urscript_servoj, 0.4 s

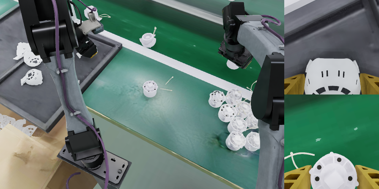R joints 26 138 119 -50 23 43, 521 -52 65, 46 -21 -86, -37 -93 3, 48. L joints 42 124 90 -48 20 68, 362 476 32, 33 -17 -93, -46 -89 0, 61. Camera -133 8 698, 49 24 -84, 43 -90 0
servoj([0.4477, 2.4092, 2.0698, -0.8720, 0.3964, 0.7479]) # right
rq_move(124) # right
servoj([0.7272, 2.1565, 1.5688, -0.8441, 0.3577, 1.1831]) # left
rq_move(87) # left

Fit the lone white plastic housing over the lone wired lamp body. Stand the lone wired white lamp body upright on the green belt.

servoj([0.4485, 2.4733, 2.0496, -0.7721, 0.3789, 0.7358]) # right
rq_move(139) # right
rq_move(103) # left
